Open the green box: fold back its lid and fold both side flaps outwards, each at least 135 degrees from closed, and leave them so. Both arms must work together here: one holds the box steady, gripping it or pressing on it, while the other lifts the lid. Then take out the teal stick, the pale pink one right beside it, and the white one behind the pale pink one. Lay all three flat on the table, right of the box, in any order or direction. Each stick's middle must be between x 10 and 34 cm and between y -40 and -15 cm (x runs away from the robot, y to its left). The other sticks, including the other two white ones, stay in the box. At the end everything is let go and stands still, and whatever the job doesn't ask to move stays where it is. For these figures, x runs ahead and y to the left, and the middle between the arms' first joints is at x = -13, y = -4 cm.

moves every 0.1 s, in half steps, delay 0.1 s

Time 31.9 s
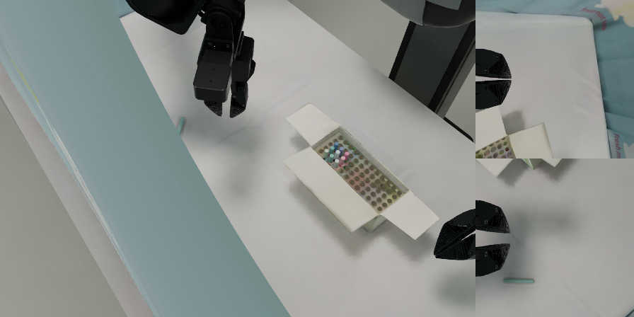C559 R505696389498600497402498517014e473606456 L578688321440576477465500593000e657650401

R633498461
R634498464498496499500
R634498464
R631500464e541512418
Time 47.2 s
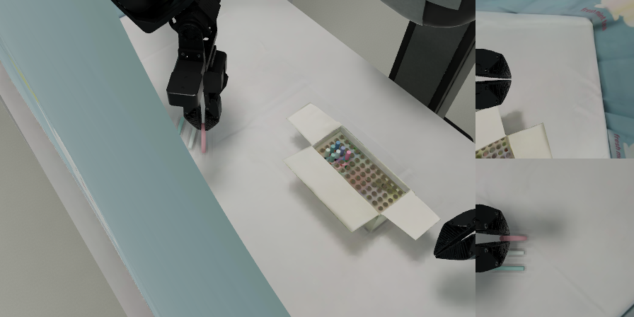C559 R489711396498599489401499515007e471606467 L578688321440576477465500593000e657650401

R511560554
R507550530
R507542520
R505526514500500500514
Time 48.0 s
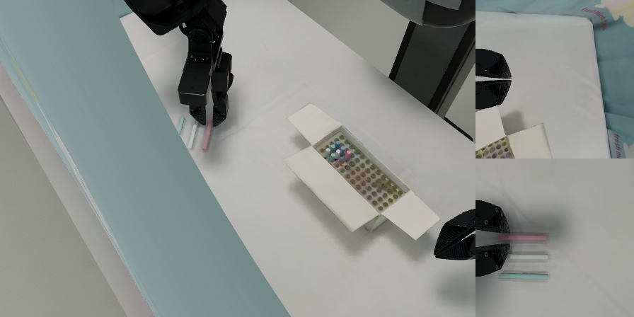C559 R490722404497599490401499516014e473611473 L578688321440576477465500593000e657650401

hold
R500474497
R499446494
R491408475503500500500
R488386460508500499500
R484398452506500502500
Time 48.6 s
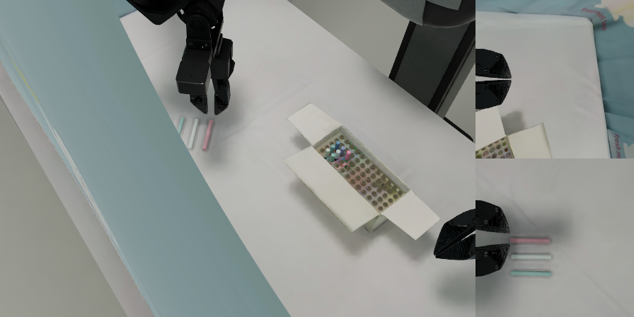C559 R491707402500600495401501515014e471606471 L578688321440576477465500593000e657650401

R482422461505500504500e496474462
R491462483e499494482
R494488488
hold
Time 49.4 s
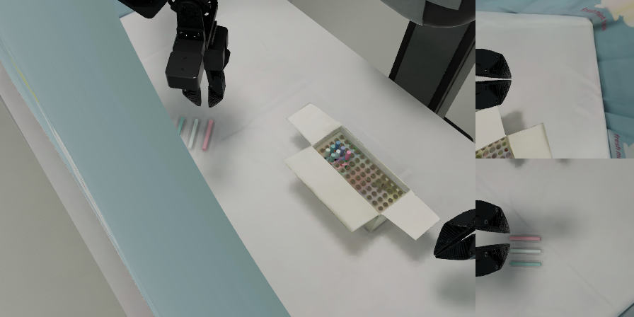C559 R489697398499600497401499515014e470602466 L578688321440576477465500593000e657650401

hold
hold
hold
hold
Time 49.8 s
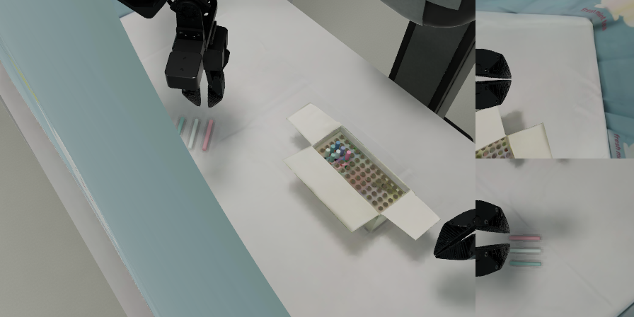C559 R489697398499600497401499515014e470602466 L578688321440576477465500593000e657650401

hold
hold
hold
hold
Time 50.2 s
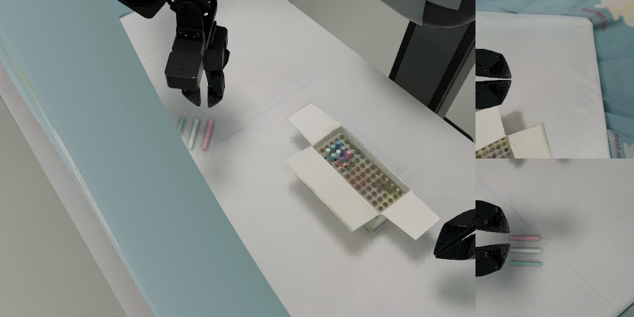C559 R489697398499600497401499515014e470602466 L578688321440576477465500593000e657650401

done
